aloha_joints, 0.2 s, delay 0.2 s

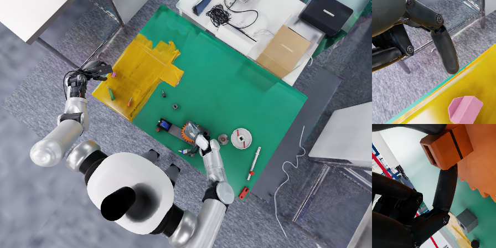R joints -52 -9 82 -49 79 -13 -29, 390 -46 36, 43 8 -90, -1 100 8, 22, tips 72 131 59, 54 127 142, 33 96 74, 11 104 76, -12 113 68. L joints -16 26 38 -59 -62 -36 -14, 371 594 81, 22 -31 -92, -90 -42 -8, 55, tips 54 -119 103, 2 -149 153, -10 -96 73, -31 -98 75, -50 -97 68. Camera 291 -68 1117, 11 7 -99, 59 -80 1
[-0.286, 0.454, 0.655, -1.038, -1.075, -0.620, -0.250, 0.56, 0.054, -0.119, 0.103, 0.002, -0.149, 0.153, -0.010, -0.096, 0.073, -0.031, -0.098, 0.075, -0.050, -0.097, 0.068, -0.901, -0.151, 1.438, -0.860, 1.384, -0.225, -0.511, 0.21, 0.072, 0.131, 0.059, 0.054, 0.127, 0.142, 0.033, 0.096, 0.074, 0.011, 0.104, 0.076, -0.012, 0.113, 0.068]

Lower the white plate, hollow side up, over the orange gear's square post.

[-0.286, 0.454, 0.655, -1.038, -1.075, -0.620, -0.250, 0.59, 0.054, -0.120, 0.102, 0.002, -0.148, 0.153, -0.010, -0.096, 0.073, -0.031, -0.098, 0.075, -0.050, -0.097, 0.068, -0.899, -0.153, 1.441, -0.866, 1.390, -0.222, -0.503, 0.39, 0.079, 0.128, 0.064, 0.055, 0.133, 0.144, 0.033, 0.096, 0.074, 0.011, 0.104, 0.076, -0.012, 0.113, 0.068]
